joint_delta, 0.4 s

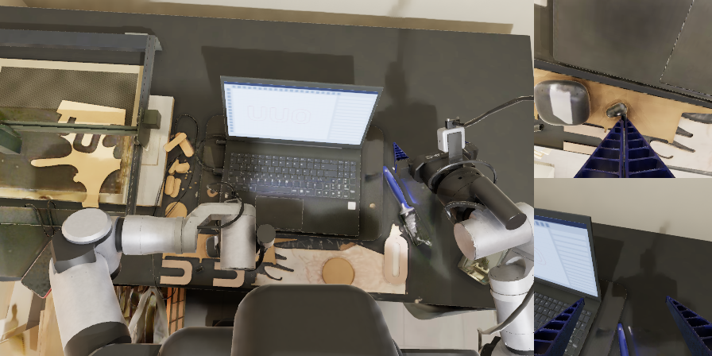R joints 0 -47 -13 -126 -51 60 -84, 447 -317 218, 80 22 -56, 25 -97 -2, 103. L joints -57 39 -75 -115 55 85 -11, 221 69 22, 1 1 -100, 20 -98 0, 4. Camera 158 15 1105, 23 0 -97, -1 -100 0

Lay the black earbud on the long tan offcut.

L503499498505499493509518
